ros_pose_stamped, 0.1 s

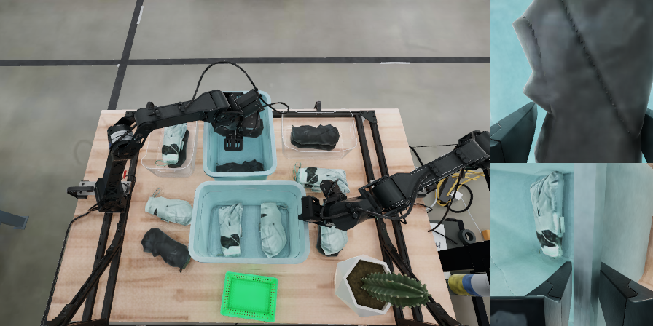R -88 -149 174, 3 68 -73, -2 -73 -68, 16. L 248 41 133, 41 -15 -90, -91 3 -42, 62. Camera -260 7 934, 41 1 -91, 0 -100 -1
right_pose: {position: {x: -0.0875, y: -0.1487, z: 0.1739}, orientation: {x: -0.930, y: 0.013, z: -0.011, w: 0.368}}
right_gripper: {position: 0.0157}
left_pose: {position: {x: 0.2484, y: 0.0406, z: 0.1325}, orientation: {x: -0.666, y: 0.711, z: -0.201, w: 0.101}}
left_gripper: {position: 0.0624}

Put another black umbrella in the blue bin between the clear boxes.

right_pose: {position: {x: -0.0875, y: -0.1488, z: 0.1739}, orientation: {x: -0.930, y: 0.012, z: -0.011, w: 0.368}}
right_gripper: {position: 0.0000}
left_pose: {position: {x: 0.2530, y: 0.0412, z: 0.1255}, orientation: {x: -0.672, y: 0.706, z: -0.200, w: 0.102}}
left_gripper: {position: 0.0216}
